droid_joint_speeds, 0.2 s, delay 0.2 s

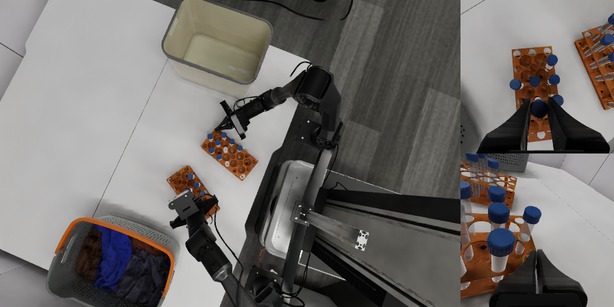R joints -3 115 -37 -58 -57 -4, 384 -178 71, 62 67 -40, 78 -55 28, 0. L joints -28 95 -68 -9 41 15, 357 106 171, 38 -28 -88, -60 -80 0, 20. Camera 270 8 1033, 3 -12 -99, -92 -39 1

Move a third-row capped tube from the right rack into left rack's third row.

[-0.01, 0.00, -0.04, -0.07, 0.01, 0.05, 1.00, 0.00, 0.15, 0.26, -0.11, -0.39, 0.13, 0.92]
